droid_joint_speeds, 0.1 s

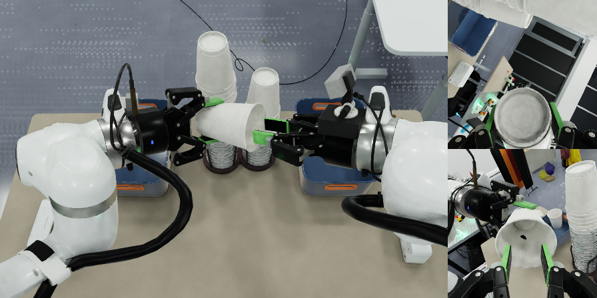R joints 58 -35 -22 -137 66 157 -62, 444 -69 439, 40 87 -28, 81 -49 -34, 44. L joints -45 -20 11 -129 -92 152 -11, 491 13 414, 41 -88 -26, 51 -1 86, 68. Camera 0 -4 1058, 55 1 -83, 0 -100 -2

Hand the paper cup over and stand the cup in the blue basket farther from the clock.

[0.12, 0.12, -0.06, 0.08, 0.11, 0.03, -0.06, 0.37, 0.00, 0.00, 0.00, 0.00, 0.00, 0.00, 0.00, 0.23]
